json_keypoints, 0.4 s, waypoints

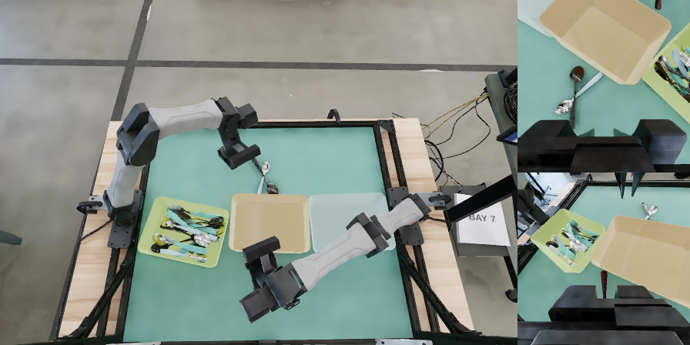R -184 34 92, 55 39 -74, 40 -90 -18, 4. L 176 103 71, -41 -19 -89, -53 84 6, 36. Camera -297 19 1019, 42 0 -91, -1 -100 -1
{"right": {"points": [-250.2, -13.1, 180.1, -188.7, 44.7, 93.9, -179.0, 22.8, 89.6]}, "left": {"points": [225.7, 126.8, 177.8, 161.4, 127.2, 72.6, 191.3, 79.8, 69.2]}}

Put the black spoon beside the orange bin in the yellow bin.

{"right": {"points": [-250.2, -13.1, 180.1, -187.8, 42.8, 93.6, -179.8, 24.8, 90.0]}, "left": {"points": [266.8, 96.5, 172.7, 198.5, 85.5, 70.8, 224.1, 35.7, 74.5]}}
